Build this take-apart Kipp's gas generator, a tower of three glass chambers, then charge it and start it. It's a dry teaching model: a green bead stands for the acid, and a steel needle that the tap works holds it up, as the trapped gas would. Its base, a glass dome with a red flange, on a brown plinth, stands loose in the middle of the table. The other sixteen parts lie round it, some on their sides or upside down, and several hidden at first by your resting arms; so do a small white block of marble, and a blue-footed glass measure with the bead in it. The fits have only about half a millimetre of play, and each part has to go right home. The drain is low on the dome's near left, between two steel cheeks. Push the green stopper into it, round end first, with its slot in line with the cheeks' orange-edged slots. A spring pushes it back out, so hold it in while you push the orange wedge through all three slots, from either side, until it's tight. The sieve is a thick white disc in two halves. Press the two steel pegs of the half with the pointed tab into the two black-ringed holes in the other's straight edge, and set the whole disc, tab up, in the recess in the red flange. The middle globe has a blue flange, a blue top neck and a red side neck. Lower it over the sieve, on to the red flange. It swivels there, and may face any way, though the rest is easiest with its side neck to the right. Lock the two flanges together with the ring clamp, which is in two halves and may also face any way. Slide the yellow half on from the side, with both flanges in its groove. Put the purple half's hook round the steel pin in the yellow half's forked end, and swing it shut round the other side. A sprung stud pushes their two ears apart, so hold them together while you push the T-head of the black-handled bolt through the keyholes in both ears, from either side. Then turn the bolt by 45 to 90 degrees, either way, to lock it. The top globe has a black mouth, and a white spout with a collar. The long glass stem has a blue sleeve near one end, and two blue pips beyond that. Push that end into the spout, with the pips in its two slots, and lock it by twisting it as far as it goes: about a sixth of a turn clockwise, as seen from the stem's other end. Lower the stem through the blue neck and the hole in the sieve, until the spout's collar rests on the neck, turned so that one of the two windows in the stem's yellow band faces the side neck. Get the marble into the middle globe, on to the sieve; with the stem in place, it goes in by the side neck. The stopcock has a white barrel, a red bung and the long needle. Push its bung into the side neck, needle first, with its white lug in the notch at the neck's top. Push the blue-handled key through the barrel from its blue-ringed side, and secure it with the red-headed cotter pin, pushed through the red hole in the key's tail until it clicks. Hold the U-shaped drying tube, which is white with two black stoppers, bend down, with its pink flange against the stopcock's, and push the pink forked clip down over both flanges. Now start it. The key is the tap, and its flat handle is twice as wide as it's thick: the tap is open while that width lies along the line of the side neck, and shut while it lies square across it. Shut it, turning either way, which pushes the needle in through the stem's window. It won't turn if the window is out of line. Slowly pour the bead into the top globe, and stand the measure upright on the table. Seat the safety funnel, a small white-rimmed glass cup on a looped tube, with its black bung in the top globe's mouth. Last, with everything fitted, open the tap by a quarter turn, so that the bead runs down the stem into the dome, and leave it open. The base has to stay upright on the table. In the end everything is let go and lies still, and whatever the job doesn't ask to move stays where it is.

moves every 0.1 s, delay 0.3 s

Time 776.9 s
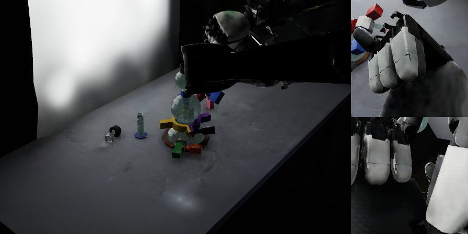C530 R526629562475592469578538549030 L532626526416554493522546586029

R494495519514512502500
R498504517514511499500
R501510516514510497500
R504516517516509495500
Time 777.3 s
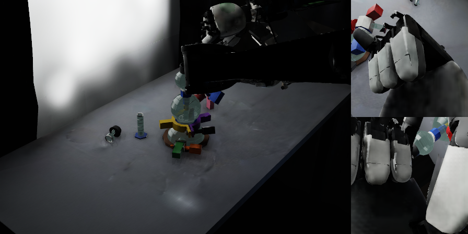C530 R523626572469595494585530543030 L532626526416554493522546586029

R507521516515508493500
R508524514516506493500
R508524515516506493500
R509525514516505493500
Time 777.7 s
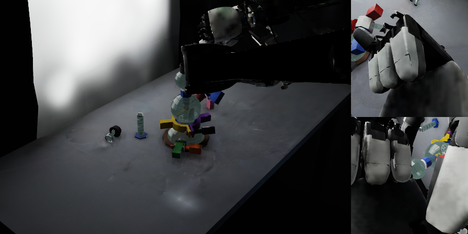C530 R525630581475595518592517535030 L532626526416554493522546586029

R509525514517503494500
R508524514519501496500
R507523514520500496500
R506523510520497497500
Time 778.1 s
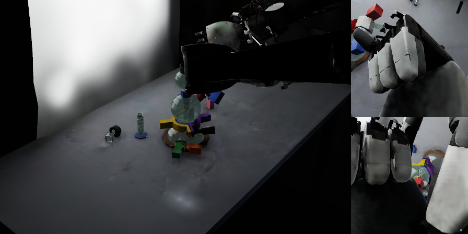C530 R529638587486591540595501530030 L532626526416554493522546586029

R506525508517497497500
R504526502517493498500
R503525497513492499500
R502519495510493499500
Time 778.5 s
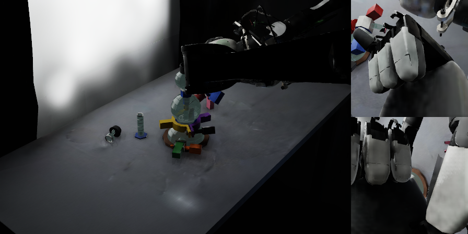C530 R531646592488577562595490531030 L532626526416554493522546586029

R501515494506494500500
R500513494504494500500
R501511495504495500500
R501510496503496500500
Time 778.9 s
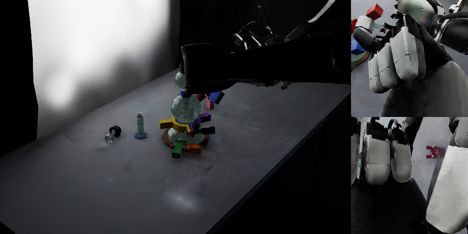C530 R532653591482568571592486537030 L532626526416554493522546586029

R500509496502496500500
R500508496502496500500
R501508496503496500500
R501506497502497500500
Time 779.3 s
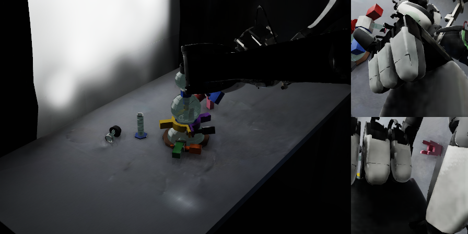C530 R532656589477565572589484543030 L532626526416554493522546586029

R501504499
R500502500
hold
hold
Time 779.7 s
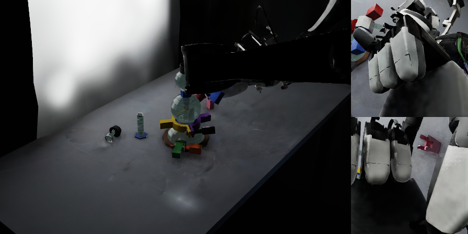C530 R532658588474564573587483546030 L532626526416554493522546586029

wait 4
R506504494497502499500
R512508489493503499500
R519513480491503497500
R523515475491503496500
R523515474490503496500
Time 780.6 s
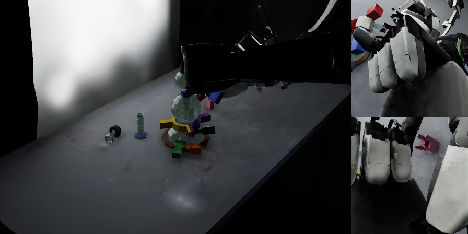C530 R534660587476566571589485544030 L532626526416554493522546586029

R522513474492500496500
R522512473495499496500
R519510476496499496500
R511510476499495498500
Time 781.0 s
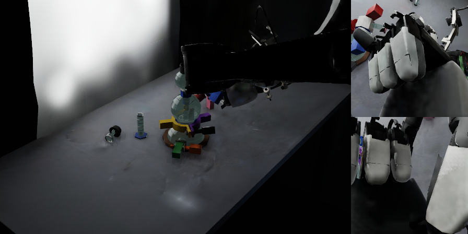C530 R542666577481575563589485544030 L532626526416554493522546586029

R502508477504492500500
R487507487506493503500
R473508496505496506500
R467508507503500508500
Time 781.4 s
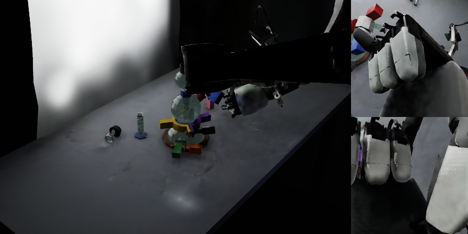C530 R546668570480575563586483548030 L532626526416554493522546586029

R468507511500503508500
R473504510500503507500
R479505509499503505500
R484507508498503504500
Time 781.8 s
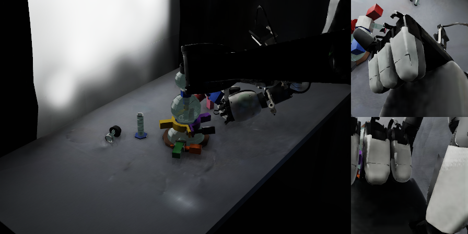C530 R537672571474571565587487549030 L532626526416554493522546586029

R488506508499502503500
R490504506500501502500
R493502503
R495502502
